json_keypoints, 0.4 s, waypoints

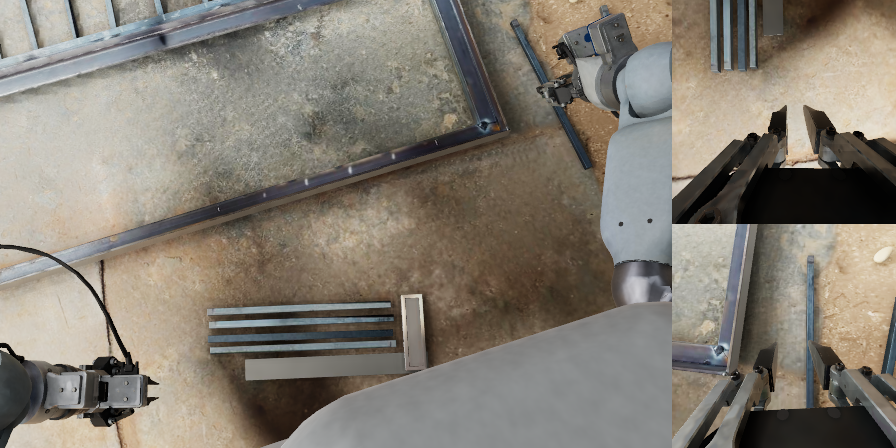R 474 -438 86, 42 6 -90, 15 -99 1, 35. L 198 296 79, -11 -41 -91, -96 27 0, 18. Camera 109 41 1181, 22 -7 -97, -30 -95 0
{"right": {"points": [423.0, -445.2, 194.1, 469.4, -410.9, 85.3, 477.7, -465.3, 85.7]}, "left": {"points": [211.5, 344.3, 188.0, 179.8, 300.6, 79.2, 216.2, 290.5, 79.2]}}

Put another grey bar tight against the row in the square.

{"right": {"points": [434.8, -471.4, 191.9, 482.6, -439.6, 82.9, 487.1, -495.4, 82.9]}, "left": {"points": [211.7, 344.1, 188.1, 180.2, 300.4, 79.3, 216.0, 290.4, 79.3]}}
